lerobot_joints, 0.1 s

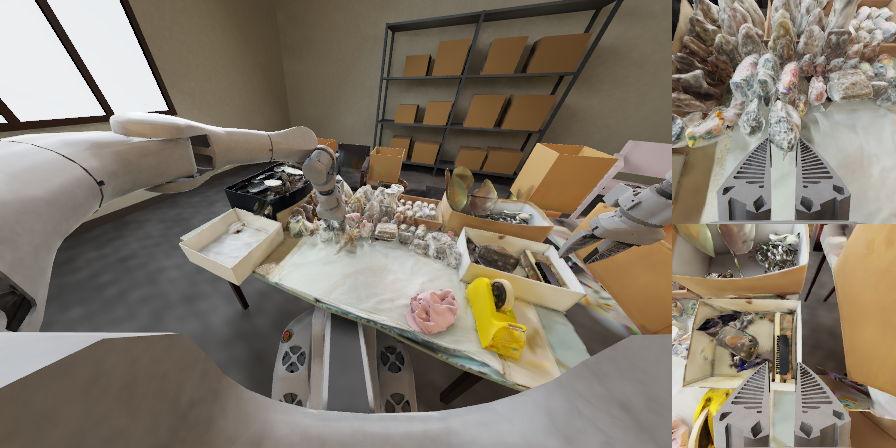R joints 69 -80 -163 -63 103 -70 0, 164 -685 180, 23 -10 -97, -41 -91 0, 48. L joints -6 24 99 -72 -133 50 43, 385 21 112, 34 -14 -93, -37 -93 1, 46. Base. Camera -234 23 587, 81 0 -58, 0 -100 -1
{"right_j1.pos": 68.6, "right_j2.pos": -80.2, "right_j3.pos": -163.1, "right_j4.pos": -63.1, "right_j5.pos": 103.0, "right_j6.pos": -70.3, "right_j7.pos": -0.4, "right_grip.pos": 40, "left_j1.pos": -5.5, "left_j2.pos": 24.0, "left_j3.pos": 99.2, "left_j4.pos": -72.0, "left_j5.pos": -132.7, "left_j6.pos": 50.2, "left_j7.pos": 42.5, "left_grip.pos": 39, "forward.pos": 0.0, "left.pos": 0.0, "turn_left.pos": 0.0}

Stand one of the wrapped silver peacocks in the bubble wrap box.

{"right_j1.pos": 68.6, "right_j2.pos": -80.2, "right_j3.pos": -163.1, "right_j4.pos": -63.1, "right_j5.pos": 103.0, "right_j6.pos": -70.3, "right_j7.pos": -0.4, "right_grip.pos": 42, "left_j1.pos": -8.7, "left_j2.pos": 30.3, "left_j3.pos": 97.7, "left_j4.pos": -83.1, "left_j5.pos": -140.4, "left_j6.pos": 49.2, "left_j7.pos": 50.9, "left_grip.pos": 30, "forward.pos": 0.0, "left.pos": 0.2, "turn_left.pos": 0.0}
